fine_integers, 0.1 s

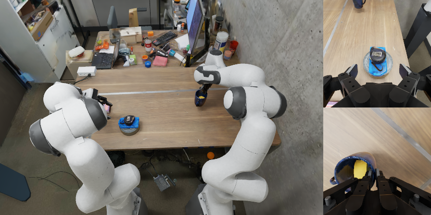R 637 -288 149, -1 0 -100, 63 -78 0, 6. L 466 329 205, 0 -71 -70, -100 1 0, 85. Camera -185 45 1152, 57 -2 -82, -5 -100 -1
63659,-28765,14900,-29622,-10445,98,640,46604,32876,20476,17523,-17642,7325,8474

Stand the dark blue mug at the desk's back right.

65898,-31541,14707,-28915,-12237,92,19,46630,32872,20457,17526,-17640,7332,8491
